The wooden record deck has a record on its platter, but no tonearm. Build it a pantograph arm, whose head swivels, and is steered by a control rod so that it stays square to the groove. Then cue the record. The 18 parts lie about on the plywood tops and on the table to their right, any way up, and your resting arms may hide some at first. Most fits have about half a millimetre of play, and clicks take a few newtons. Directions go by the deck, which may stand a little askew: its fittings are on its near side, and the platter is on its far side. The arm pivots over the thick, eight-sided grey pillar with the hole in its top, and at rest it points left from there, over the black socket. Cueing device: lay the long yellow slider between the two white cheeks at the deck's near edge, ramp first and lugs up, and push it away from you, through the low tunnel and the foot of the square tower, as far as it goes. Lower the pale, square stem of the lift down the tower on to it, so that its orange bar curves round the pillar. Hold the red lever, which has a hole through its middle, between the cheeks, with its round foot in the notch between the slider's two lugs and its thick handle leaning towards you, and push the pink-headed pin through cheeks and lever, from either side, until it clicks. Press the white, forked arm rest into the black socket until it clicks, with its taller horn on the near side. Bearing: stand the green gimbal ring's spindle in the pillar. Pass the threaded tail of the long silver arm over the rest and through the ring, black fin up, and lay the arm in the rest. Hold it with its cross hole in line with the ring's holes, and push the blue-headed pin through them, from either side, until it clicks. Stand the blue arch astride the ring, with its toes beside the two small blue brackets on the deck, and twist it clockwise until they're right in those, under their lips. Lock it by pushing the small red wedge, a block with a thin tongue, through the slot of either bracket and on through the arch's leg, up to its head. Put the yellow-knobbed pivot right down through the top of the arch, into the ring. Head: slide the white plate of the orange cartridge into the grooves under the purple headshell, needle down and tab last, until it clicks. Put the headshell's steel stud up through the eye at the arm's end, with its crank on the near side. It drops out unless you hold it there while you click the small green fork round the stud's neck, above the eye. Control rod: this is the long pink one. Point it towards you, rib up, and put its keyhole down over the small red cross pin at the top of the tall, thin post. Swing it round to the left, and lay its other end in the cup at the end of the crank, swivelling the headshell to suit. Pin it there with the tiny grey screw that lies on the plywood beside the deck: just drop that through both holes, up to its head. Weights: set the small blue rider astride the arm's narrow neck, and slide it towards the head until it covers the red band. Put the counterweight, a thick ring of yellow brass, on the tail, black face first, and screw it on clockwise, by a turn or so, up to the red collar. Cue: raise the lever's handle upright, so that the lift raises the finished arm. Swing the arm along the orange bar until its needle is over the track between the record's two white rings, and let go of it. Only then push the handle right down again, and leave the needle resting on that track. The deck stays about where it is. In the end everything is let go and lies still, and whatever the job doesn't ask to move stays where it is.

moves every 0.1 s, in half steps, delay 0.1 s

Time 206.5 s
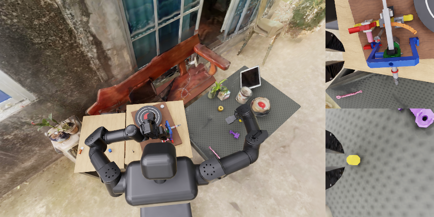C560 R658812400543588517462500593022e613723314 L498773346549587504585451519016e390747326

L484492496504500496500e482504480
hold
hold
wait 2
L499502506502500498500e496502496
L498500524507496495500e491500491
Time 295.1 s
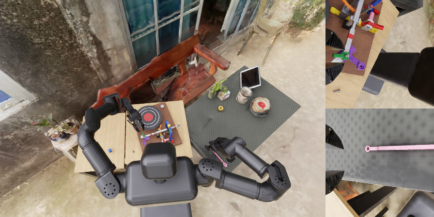C560 R579809341477593528421499438036e619708263 L452778361537574443417499444022e393700332

R588520425480506482500e489486469
R571512439483506486500e491488475
R549508453487504491500e494492483
R531504473493502493500e497496492
R513502487e498498496
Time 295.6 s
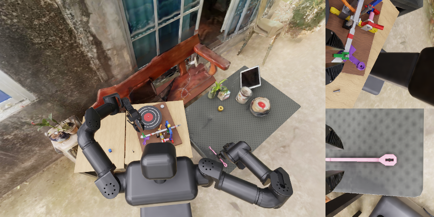C560 R597813326490598514420500441036e617705256 L452778361537574443417499444022e393700332

R505502494
R502502496
R502500496
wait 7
R504512496500500500491
R507522491500500500491
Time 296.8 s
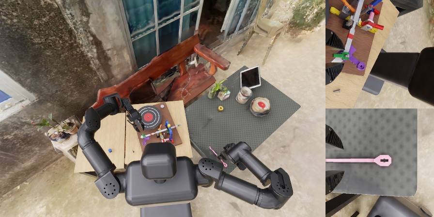C560 R598814324491599513420500441035e617705256 L452778361537574443417499444022e393700332

R505524488500502502493
R505524492
R506526497
R502524498
R500522502
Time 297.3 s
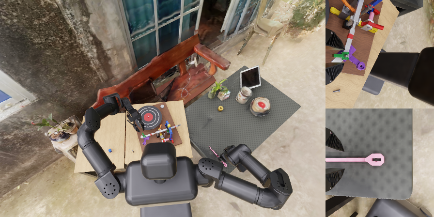C560 R599820322490599513419500441028e617706256 L452778361537574443417499444022e393700332

R500522504
R500522504
R500512504
R500508504
R500510504
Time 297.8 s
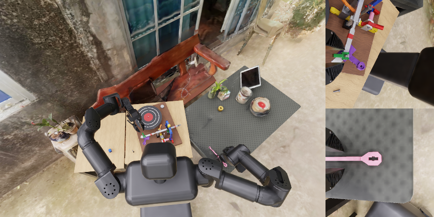C560 R599823322490599513419500441028e618707258 L452778361537574443417499444022e393700332

R500508504500500500473
R500502504500500500473
R502496504502500500481
R500498502502500500494
R500498502500500500494
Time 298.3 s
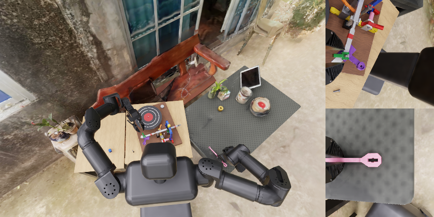C560 R599824323490599513419500441007e618708259 L452778361537574443417499444022e393700332

R498500502500500500494
R500488504
R500476504
R500474504
R498474504
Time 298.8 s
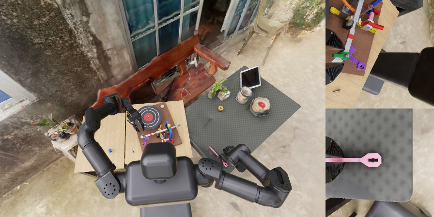C560 R599821323490599513419500441007e618707257 L452778361537574443417499444022e393700332

R498472504
R500474504
R500486504
R500496504
R498498504
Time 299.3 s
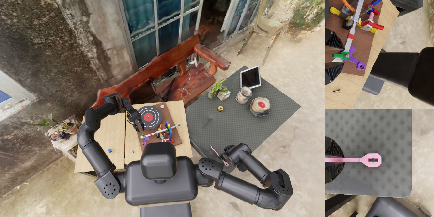C560 R599816322491599513419500441007e617705256 L452778361537574443417499444022e393700332

R498498504
R500498504
R500500504
R500500504
R500500504
R500500504
R500500504
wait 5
R473484529506492505494e503506506
R406442595518472518494e513524527
R328380651533444530494e521538554
R287328655543424529494e523540575
R290308611546420521494e518532580
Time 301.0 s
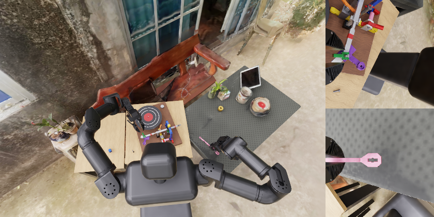C560 R575800343471593522438499422007e619710263 L452778361537574443417499444022e393700332

R329328557539428512494e511520569
R397388520526452503494e505508547
R461452506512480499494e502502520
R492490499
hold
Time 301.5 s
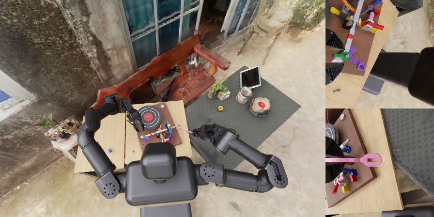C560 R545772354453585526475515404007e622714276 L452778361537574443417499444022e393700332

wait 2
R494498501502498500494e500500504
R474492513506490503494e500504518
R447482527511480507494e502506542
R420472536515470512494e500508562
R398466538519460514494e496506580
R380460532521450514494e488500597
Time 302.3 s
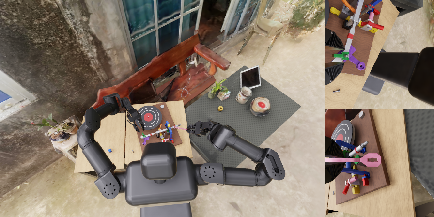C560 R529766361442578524494526403007e620715289 L452778361537574443417499444022e393700332

R369462519523444510494e479492608
R363466506525438507494e466482617
R363474486524432502495e454468620
R375488469524428496494e440454616
R390506455527426491494e427444607
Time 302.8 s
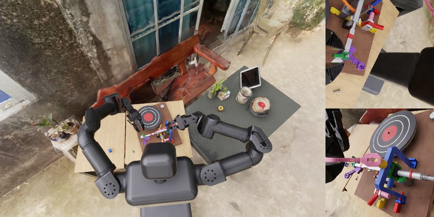C560 R497758361430571505540545420007e613710314 L452778361537574443417499444022e393700332

R413528445526426483494e416434598
R440546442525426474495e405426585
R471560447525428468495e399422568
R502570458524432464494e398420550
R531572473522438460495e398424534
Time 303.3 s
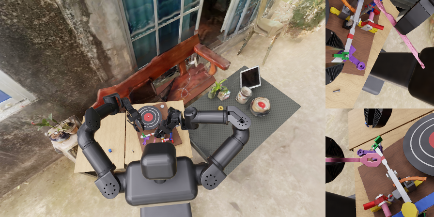C560 R480768346451585481586544476007e590693336 L452778361537574443417499444022e393700332

R553568489520444458494e403430520
R566558503518452458494e411438509
R571544513516460461494e422446500
R566530519511468467495e436458495
R554518520509478475494e454472495
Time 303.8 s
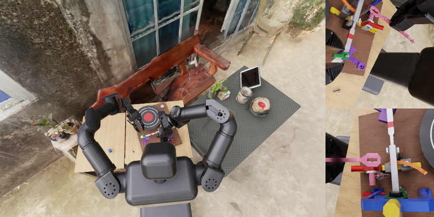C560 R494782343493598482596512525007e568678340 L452778361537574443417499444022e393700332

R533510515506488484495e474484495
R513504507503496494494e490494497
R506502503
R502500500
hold
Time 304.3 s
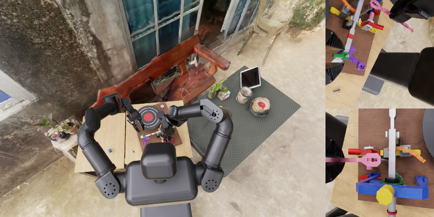C560 R500784346503599485595502533007e562674340 L452778361537574443417499444022e393700332

hold
R502502500
R502504500500500498495
R502504500
hold
R502506502
R502510500
R500510500
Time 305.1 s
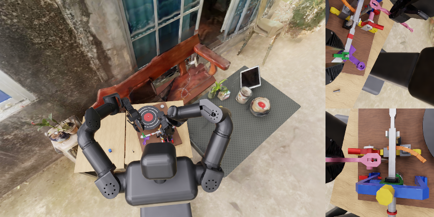C560 R500785346504599486595501533007e562674340 L452778361537574443417499444022e393700332

R500508500
R500508500
R500508500
R500508500
R500508500
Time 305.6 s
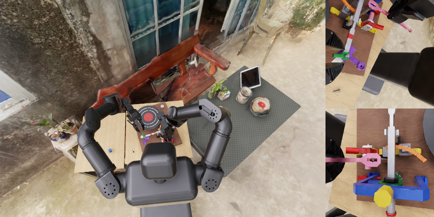C560 R500786346504599486595501533007e561675341 L452778361537574443417499444022e393700332

R500508500
R500508500
R500508500
R500508500
R500508500
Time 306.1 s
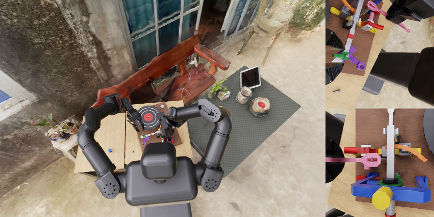C560 R500788346504599486595501533007e561676341 L452778361537574443417499444022e393700332

R500508500
R500506498
R500504498
hold
hold
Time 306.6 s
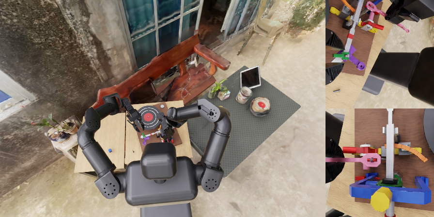C560 R500789346504599486595501532007e561676342 L452778361537574443417499444022e393700332

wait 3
R500502500
R500504500
R492502497498516500494
R482498496498532500494
R480498496498536500494
R480498496498534500494
R480500498498536500494
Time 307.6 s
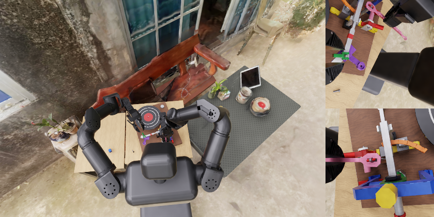C560 R497789345501599483599501511007e560676342 L452778361537574443417499444022e393700332

R480500498498536500494
R480498500498536500494e504504502
R480498502498536500494e506508505
R479498504498536500494
R479498504500536500494
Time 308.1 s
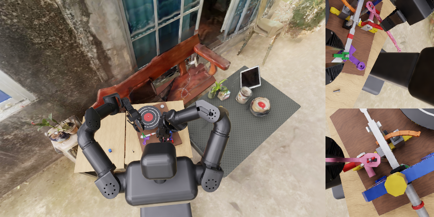C560 R491789345495598482597501478007e559675342 L452777361537574444417499444022e393700332

R481498506500536500494
R481498506500534500494
R490498503500520500494e503510506
R492498503500516500494e505512507
R487498507498524502494
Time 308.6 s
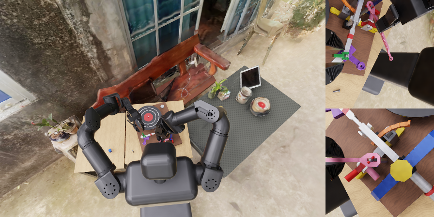C560 R487789347490598484588501452007e558675342 L452777361537574444417499444022e393700332

R487498507500524500494
R489500507500520500494
R491498507500520500494
R491498507500520500494
R491498507500516500494e503514508
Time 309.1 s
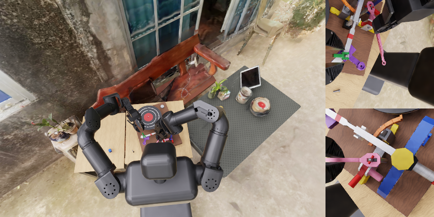C560 R484789349487598487576501435007e557676343 L452777361537574444417499444022e393700332

R493498505500514500495e505516511
R493498505498516500495
R493498505498514500495
R493498505500512500495
R495498506500512500495
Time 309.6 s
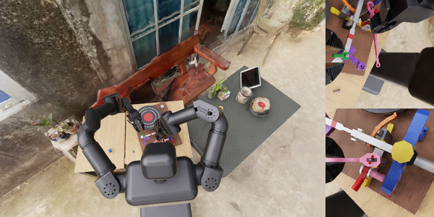C560 R483789350486598488568501427007e557678344 L452777361537574444417499444022e393700332

R495498506500512500495
R498500504500508500495e505514507
R498500504500506500495e507516509
R496498504498510502494
R495498506498512502494
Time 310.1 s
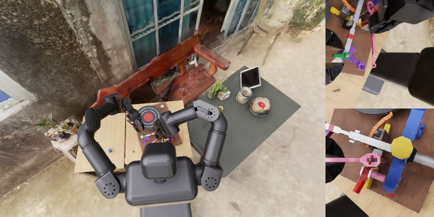C560 R482789351485598490561501421007e556680345 L452777361537574444417499444022e393700332

R495498506498512500494
R495498506500512500494
R495498506500512500494
R495498506500510500494
R498498504500506500494
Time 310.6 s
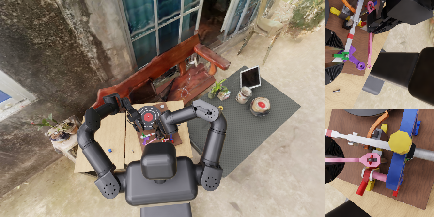C560 R481789352483598491554501416007e556680345 L452777361537574444417499444022e393700332

Re506510505
Re506510505
hold
hold
hold
